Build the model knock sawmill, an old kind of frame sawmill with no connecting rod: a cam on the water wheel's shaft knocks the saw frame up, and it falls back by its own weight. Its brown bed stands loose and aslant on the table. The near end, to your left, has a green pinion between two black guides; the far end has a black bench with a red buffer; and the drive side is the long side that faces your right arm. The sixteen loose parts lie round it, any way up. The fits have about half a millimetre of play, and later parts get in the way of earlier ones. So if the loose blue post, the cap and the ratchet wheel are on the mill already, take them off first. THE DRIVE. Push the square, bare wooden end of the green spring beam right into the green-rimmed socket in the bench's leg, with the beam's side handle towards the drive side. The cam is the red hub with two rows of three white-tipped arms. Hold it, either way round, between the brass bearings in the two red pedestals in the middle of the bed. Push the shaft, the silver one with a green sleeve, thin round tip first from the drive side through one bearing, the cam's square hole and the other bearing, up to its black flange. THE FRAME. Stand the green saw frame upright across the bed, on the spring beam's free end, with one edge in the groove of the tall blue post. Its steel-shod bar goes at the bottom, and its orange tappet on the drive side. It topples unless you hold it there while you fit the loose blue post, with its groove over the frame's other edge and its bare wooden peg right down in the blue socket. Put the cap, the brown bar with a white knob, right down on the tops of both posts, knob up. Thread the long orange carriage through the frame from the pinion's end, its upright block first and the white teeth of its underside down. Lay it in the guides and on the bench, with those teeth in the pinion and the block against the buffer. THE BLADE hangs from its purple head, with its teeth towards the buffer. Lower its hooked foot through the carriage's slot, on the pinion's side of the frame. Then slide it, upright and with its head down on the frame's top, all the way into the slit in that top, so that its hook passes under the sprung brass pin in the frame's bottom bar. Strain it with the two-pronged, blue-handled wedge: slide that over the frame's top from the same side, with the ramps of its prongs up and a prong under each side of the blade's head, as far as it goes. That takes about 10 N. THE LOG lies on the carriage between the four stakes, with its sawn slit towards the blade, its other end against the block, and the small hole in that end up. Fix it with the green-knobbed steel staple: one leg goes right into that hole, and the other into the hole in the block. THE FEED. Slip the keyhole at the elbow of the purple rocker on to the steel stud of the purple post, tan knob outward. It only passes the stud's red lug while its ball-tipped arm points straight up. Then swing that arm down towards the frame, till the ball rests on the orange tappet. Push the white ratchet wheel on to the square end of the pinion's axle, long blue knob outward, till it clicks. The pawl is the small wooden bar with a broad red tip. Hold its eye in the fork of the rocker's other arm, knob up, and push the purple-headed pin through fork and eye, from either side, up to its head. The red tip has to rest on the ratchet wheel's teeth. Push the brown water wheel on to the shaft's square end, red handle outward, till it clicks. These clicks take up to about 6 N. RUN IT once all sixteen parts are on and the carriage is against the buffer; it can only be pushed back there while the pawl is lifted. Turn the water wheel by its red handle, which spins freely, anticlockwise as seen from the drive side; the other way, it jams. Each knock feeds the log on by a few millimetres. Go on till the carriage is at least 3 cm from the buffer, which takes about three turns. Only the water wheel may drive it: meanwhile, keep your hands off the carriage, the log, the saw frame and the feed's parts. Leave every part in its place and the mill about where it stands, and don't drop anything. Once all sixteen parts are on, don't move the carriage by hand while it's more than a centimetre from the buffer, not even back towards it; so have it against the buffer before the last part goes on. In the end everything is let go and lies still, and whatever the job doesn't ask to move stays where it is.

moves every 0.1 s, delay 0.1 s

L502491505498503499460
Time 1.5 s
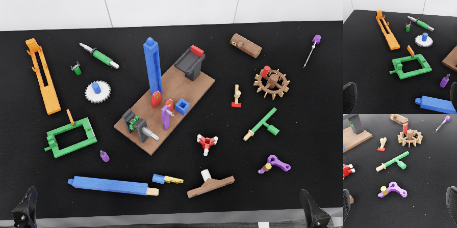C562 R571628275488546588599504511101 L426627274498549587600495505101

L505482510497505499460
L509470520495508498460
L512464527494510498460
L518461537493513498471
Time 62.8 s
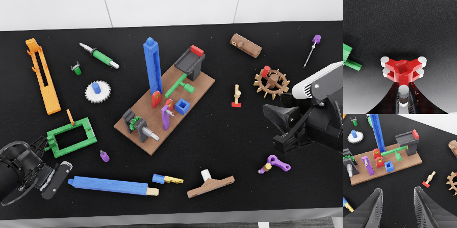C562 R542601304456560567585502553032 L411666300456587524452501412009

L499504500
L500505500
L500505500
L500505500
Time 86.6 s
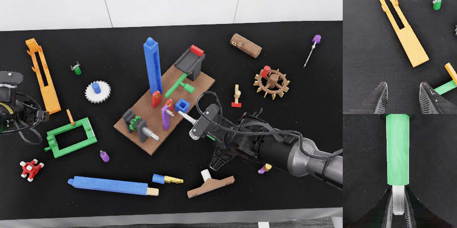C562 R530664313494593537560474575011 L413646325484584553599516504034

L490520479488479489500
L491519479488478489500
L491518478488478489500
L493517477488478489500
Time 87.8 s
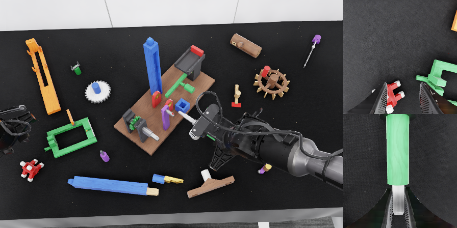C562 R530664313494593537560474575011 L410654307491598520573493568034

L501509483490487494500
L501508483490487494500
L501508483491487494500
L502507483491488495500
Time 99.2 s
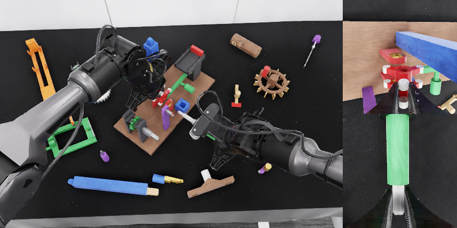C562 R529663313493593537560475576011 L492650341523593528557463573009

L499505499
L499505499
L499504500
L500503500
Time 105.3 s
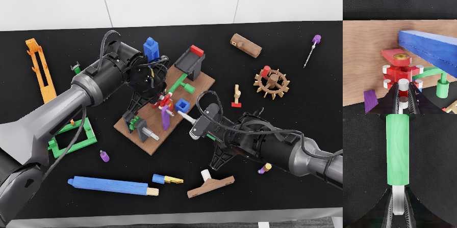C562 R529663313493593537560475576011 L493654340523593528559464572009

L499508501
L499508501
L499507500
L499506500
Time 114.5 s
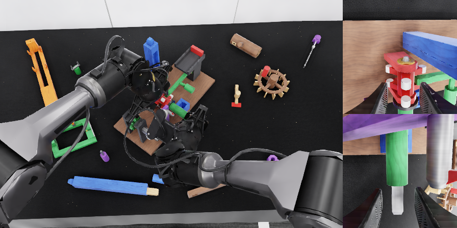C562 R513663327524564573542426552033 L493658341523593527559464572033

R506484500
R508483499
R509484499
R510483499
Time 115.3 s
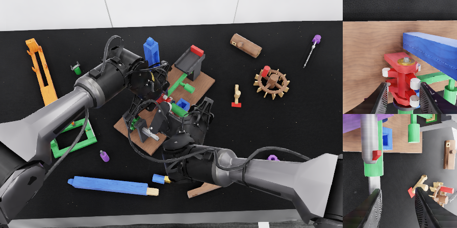C562 R517652327521565573544427552034 L493658341523593528559464572033

R522483494492507510500
R523484491491508514500 L499496498
R523482489490508518500 L498492497
R522477486491506521500 L497488496
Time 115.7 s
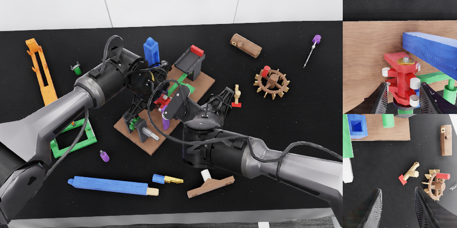C562 R525644326519573566559438552034 L492657340523593528559464572033

R521474484491504522500 L496485495
R518471482493502523500 L496482495
R516469481495501523500 L496478496
R513467480497500524500 L496476491500499498500
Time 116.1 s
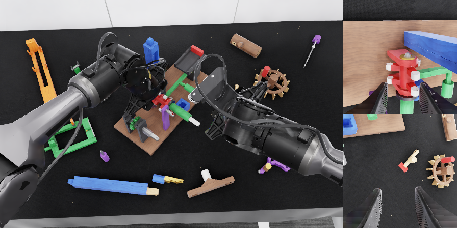C562 R533633322503581559576460551034 L491652339523593527559464572033

R511466479499499524500 L496476486499498497500
R505477485499498517500 L498483489498499497500
R503476484501497516500 L495487482496497495513
R503472483503497517500 L492489475494496493513
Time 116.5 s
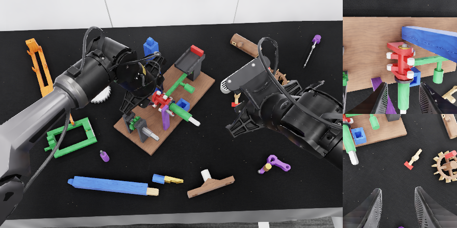C562 R537623317486580558583478550034 L490645335527592527557462573040

R502475485503497515500 L493491478495496494507
R502472484505497515500 L486492478494495493500
R503470482506496516500 L478493475493493492500
R501475485505496514500 L480496480494494493500
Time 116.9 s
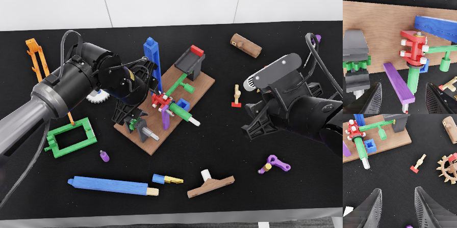C562 R540614312473574562586490550034 L486642326533592523549463579047

R500478487505496512500 L478498481494494494500
R498480487505496511500 L473502480493494494500
R499480488506497510500 L471503479493494494500
R498482489505497508500 L470505477492494494500
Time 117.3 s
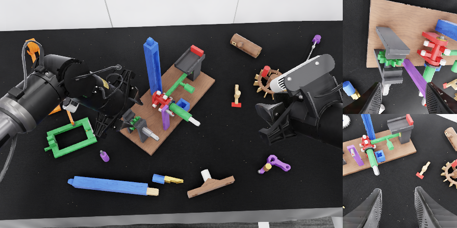C562 R542606308463567565586498551034 L477641319538590520540465585047

R498485491505497507500 L471507474492494494500
R498487492504497506500 L471508471491495495500
R497491495503497505500 L472510469491496495500
R496494497502498503500 L473512468491496496500
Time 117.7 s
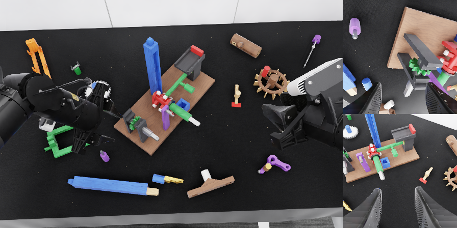C562 R543603305459562566586502552034 L467643311543589516531469590047

R496496499502498502500 L474514469492496496500
R496497499502498501500 L474517470492497496500
R496497499502498501500 L474519472492497496500
R496498499 L474520473491497497500
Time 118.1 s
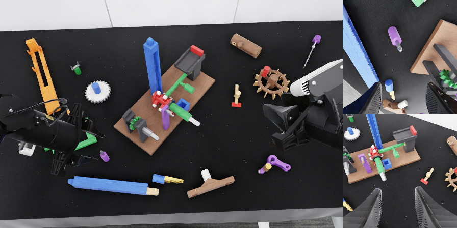C562 R543602305458562566585502552034 L457648301546588512524475594047

R497498500 L473522477490496497500
R498499500 L473524482490496498500
L476523486491497498500
L486515490493499498500
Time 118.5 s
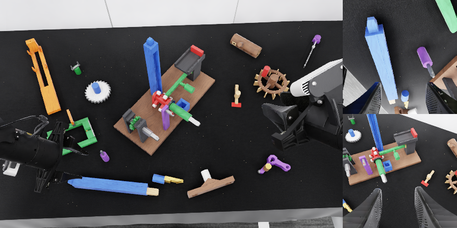C562 R542602305457561567585502553034 L448655295547588507518482597047

L488514492493498498500
L489513493492498497500
L489514493492498497500
L491513493492498498500
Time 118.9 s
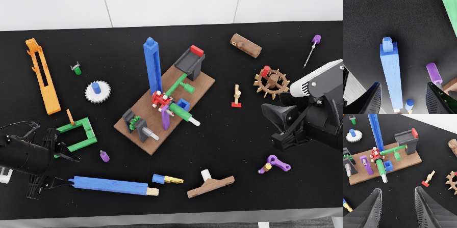C562 R542602305457561567585502553034 L443659293549587504515487598047

L494510494493499498500
L495508494494499498500
L495508494494499498500
L495508494494499498500
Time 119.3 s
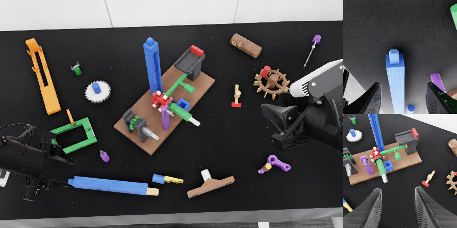C562 R542602305457561567585502553034 L441662293550587503512490599047

L495508494494499498500
L495508493494500498500
L497506494495500498500
L500504494495501498500
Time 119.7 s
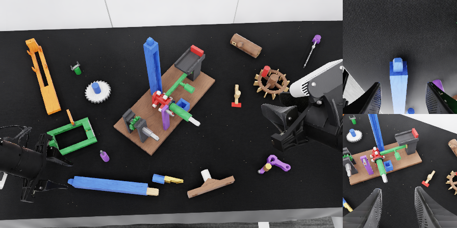C562 R542602305457561567585502553034 L439664292550586501510493599047

L501503495496501498500
L501503495496501498500
L501502495497501499500
L502502495496501499500
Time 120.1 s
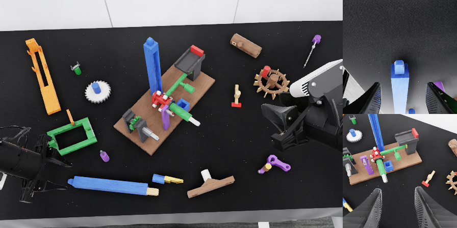C562 R542602305457561567585502553034 L439664292551586500510493599047

L502502496497501499500
L501501497
hold
hold
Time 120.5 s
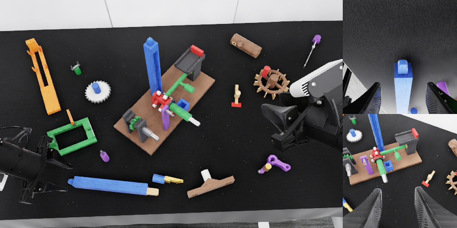C562 R542602305457561567585502553034 L439664291552585498511496599047

hold
hold
L503507500
L507513500500499501500
L508515500
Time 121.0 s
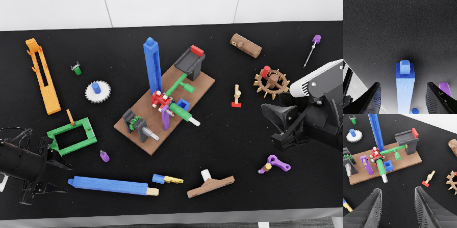C562 R542602305457561567585502553034 L440666290552585496512497599047

L508514503
L507511505
L506509505
L506508504
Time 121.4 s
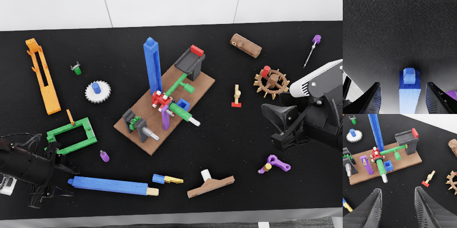C562 R542602305457561567585502553034 L442670289551586496511498599047

L505506504
L504506504
L504507504
L504506504
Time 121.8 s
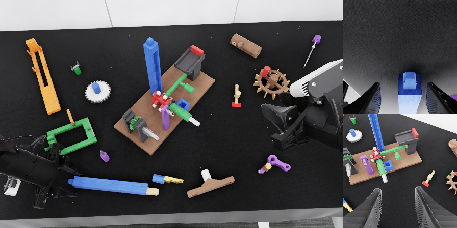C562 R542602305457561567585502553034 L443672289551586496511498599047

L503503505
L502501505
L501501504
L501501504
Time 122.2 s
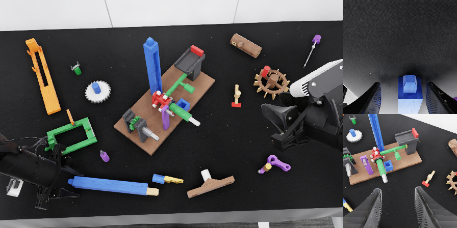C562 R542602305457561567585502553034 L444673289551586496511498599047

L501500504
L501500503
L500500502
hold
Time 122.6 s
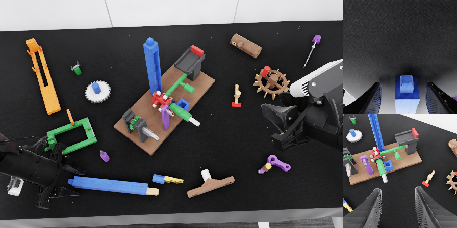C562 R542602305457561567585502553034 L444673290551586498510496599047

hold
L500500500500500501460
L500500500500500501460
L500500500500500500468
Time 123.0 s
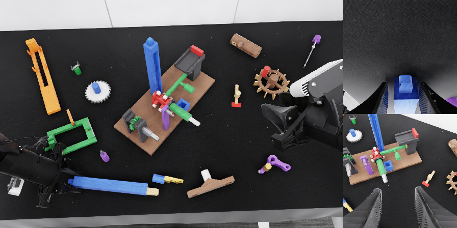C562 R542602305457561567585502553034 L444673290551586498511496599023

L499500500500500500478
L499500500500500500478
L500500500500500500478
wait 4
R502497506503500498500 L499494500
R503495513506500496500 L499489499
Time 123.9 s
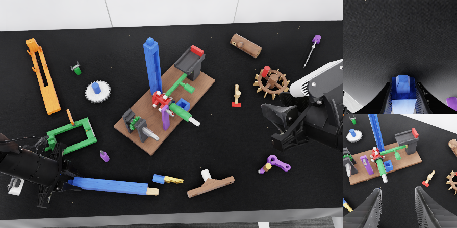C562 R542602305456560567585502553034 L444673290551586498511496599023

R506492521511500493500 L499482499
R508489527514501491500 L500476499
R510487532517501487500 L499467498500501501490
R510488535518501485500 L499460497
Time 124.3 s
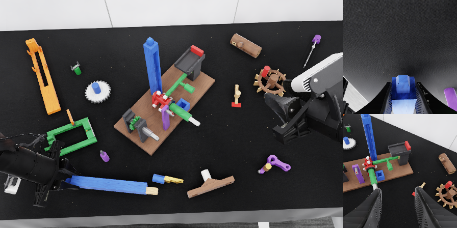C562 R543598311460552575584489553034 L444667290550586498511495599023

R509487535519500484500 L494458505506498505490
R508486534519499484500 L490459513511496507490
R506491524513500488500 L492471512510497506490
R504491522512499487500 L494469511512499506490
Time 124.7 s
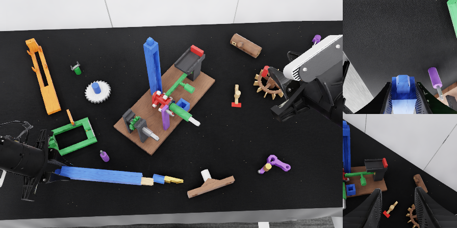C562 R545593320466541585580465549034 L441655294544589508508487599023

R504491523513499486500 L495464512515500507490
R503492520511499489500 L496469509513500506490
R502490520512498487500 L501471505513505505490
R501490522513498485500 L505472502515509505490
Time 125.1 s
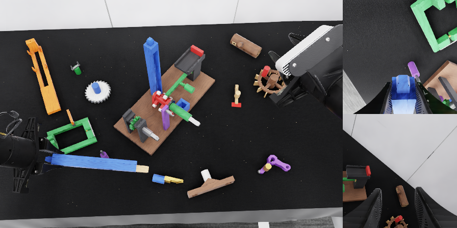C562 R545591326468534589574450545034 L439646297538590521510474596023

R500488524515497483500 L511475498515515504490
R498486523517496482500 L514480496514519504490
R496486522517495481500 L515486494512522503490
R495487520517495481500 L515489493511523503490
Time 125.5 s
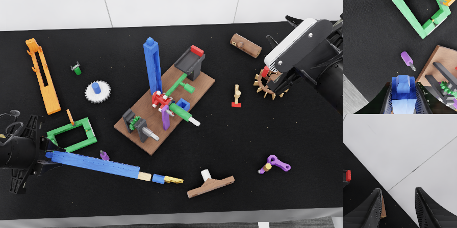C562 R544588332469524592563433539034 L443641296538589526525463589023

R493490519516494481500 L513489498514522504490
R491492517515494481500 L512487503516520504490
R488494516514493481500 L510483507519517504490
R487496514514493481500 L508480512521515504490
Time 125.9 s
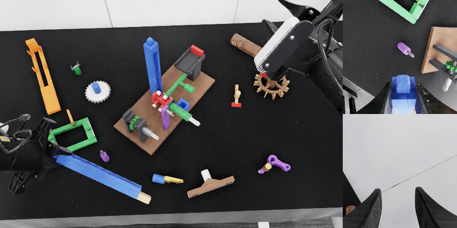C562 R541584338465511593543414527034 L447638295540587529550453573023

R486497513514492481500 L507476513522514505490
R485498512513492481500 L506474512522514506490
R484500510513492481500 L505470510522514507490
R484502509513491481500 L503469509522513508490
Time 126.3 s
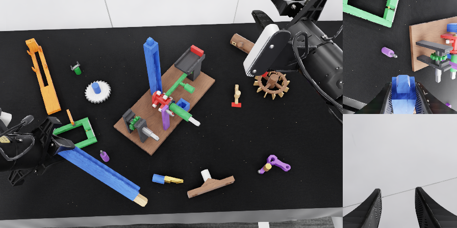C562 R536583340457504590522404515034 L449633298541582540564443553023

R483503508513490481500 L501469508522514509490
R481506507512490481500 L501469506521514510490
R480508505511490482500 L500471505521514511490
R481509504511490482500 L500473505520514512490
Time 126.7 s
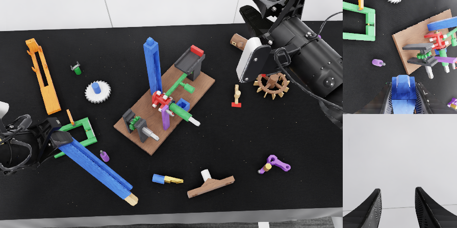C562 R529583342446499584501400500034 L449626299539578549577443530023

R481512503511489482500 L499476505519514513490
R481514501510488482500 L499478506518515514490
R481517499510487482500 L500481506517515515490
R481519498510487482500 L500483507517515515490
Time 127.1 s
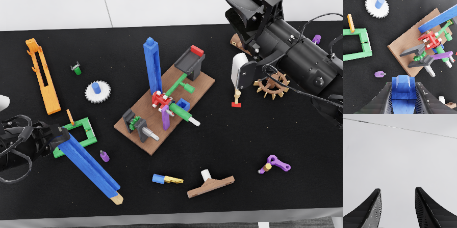C562 R523586341435500576483403485034 L449622300536576554588454507023

R483521496510487482500 L500485508516515515490
R484523494509487483500 L500485508516515515490
R487526491508486483500 L502486509515515515490
R489527489508485483500 L502487510515515515490
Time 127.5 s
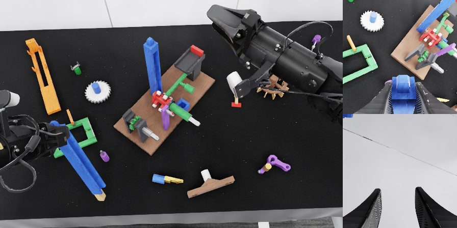C562 R518592338423504564470410469034 L449621301532576557594470486023

R491528488506486485500 L503488510514514514490
R493526489505487487500 L503489510513513513490
R495523492503490489500 L503490509511511510490
R498517497501494493500 L502490508509507506490
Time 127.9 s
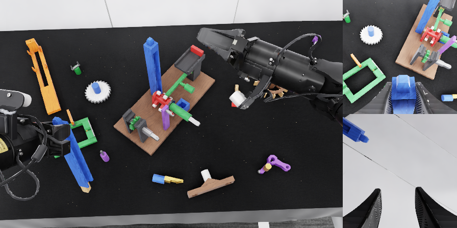C562 R515599333415511551463418455034 L449619303530574560594487469023

R497514501500496495500 L502490507508505505490
R496513503500497496500 L503491507507505505490
R495512504500498496500 L502492507506505505490
R494510505500498497500 L503492507506505505490
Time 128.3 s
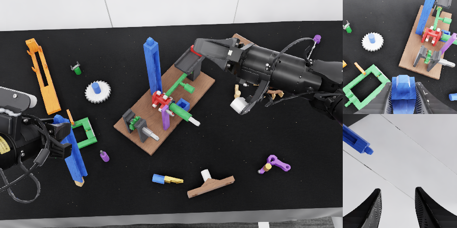C562 R514602332413514547462421453034 L450619303529574561593494463023

R493509505500498497500 L503491507507505504490
R493508504500498497500 L503491507507505504490
R494506503501498497500 L503491507506504503490
R497503504 L502492506505503502490
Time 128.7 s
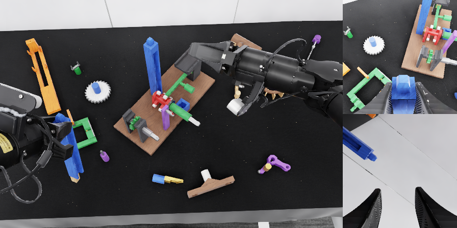C562 R512604332412516545461422451034 L450619304528573562591500459023

R498502504 L502492505504501501490
R499501504 L502492505504501500490
R499501504 L502492505504500499490
R500501504 L502491504503500499490
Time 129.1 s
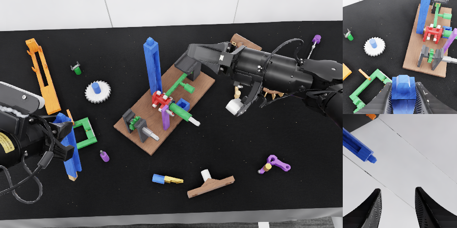C562 R512604332412516544461423450034 L450619305528573562590502457023

R500502504 L501493503
R500502503 L501495502
R500501502 L500498501
hold
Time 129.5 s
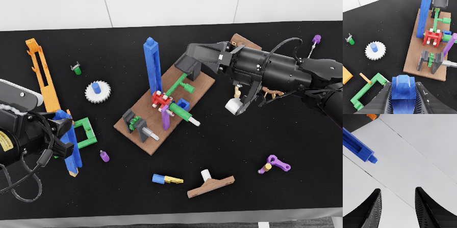C562 R512605333412517544461423450034 L450617305528572564590503457023

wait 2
R493502506 L502499503504505505490
R485503510 L504499505507510510490
R488502509 L507498507510514515490
R495500506 L508498508511515517490
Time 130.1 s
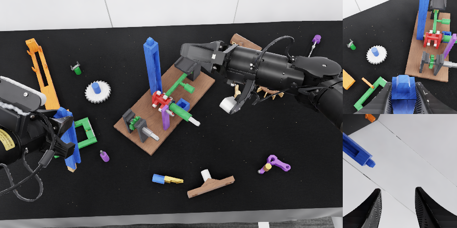C562 R507606334411518543461423450034 L452616307528570566586512451023

R499499503 L508498508511515517490
R500498502 L508498508511515517490
R501498502 L509497507511516517490
R501498502 L510497507511516517490
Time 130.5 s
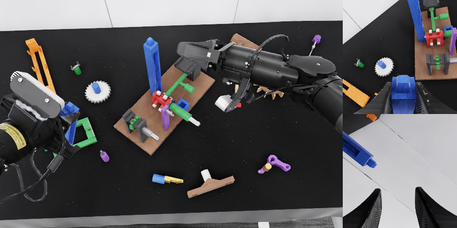C562 R507606335412517544460423450034 L454615310526567569573533440023

L511496507511516517490
L511495507512515517490
L512494506512515517490
L512494506512515517490
